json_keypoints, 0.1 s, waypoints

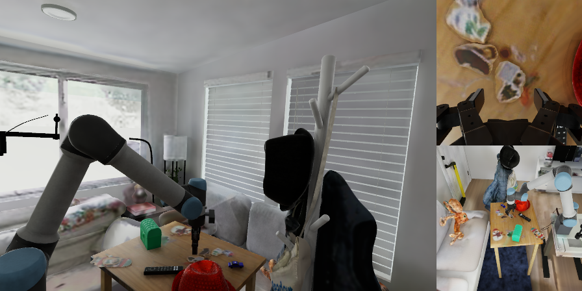R 589 -9 58, 0 0 -100, -68 -74 0, 67. Camera -48 -754 608, 71 70 -10, 71 -70 5
{"arm": {"points": [589.6, -9.2, 177.7, 618.8, 22.6, 57.6, 559.9, -41.4, 57.9]}}

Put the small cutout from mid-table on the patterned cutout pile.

{"arm": {"points": [589.6, -9.2, 141.7, 618.9, 22.7, 21.6, 559.8, -41.4, 21.9]}}
